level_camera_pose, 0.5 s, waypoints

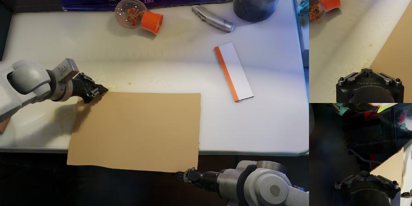R -61 865 111, -71 67 21, -64 -75 20, 0. L -273 854 382, 38 88 30, 46 10 -88, 0. Camera 864, -13 93 36, 99 14 0
R485716278429567521436425520000 L432714345538588530546510412000

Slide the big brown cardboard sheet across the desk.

R485716283429567523437425521000 L432714345538588529546509412000
